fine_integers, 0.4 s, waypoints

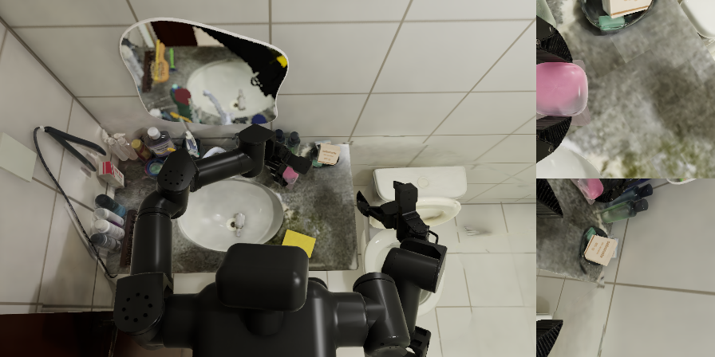R 369 -330 226, 78 22 -59, 27 -96 1, 105. L 473 -78 56, -5 -27 -96, -85 52 -10, 59. Camera 22 -18 1318, 33 1 -94, -1 -100 -1
36900,-33039,22618,-26734,-3774,-13555,10520,47308,-7802,5634,14206,-25805,3249,5870

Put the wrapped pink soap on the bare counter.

36900,-33039,22618,-26734,-3774,-13555,10520,47222,-7788,2728,14241,-25802,3177,7582
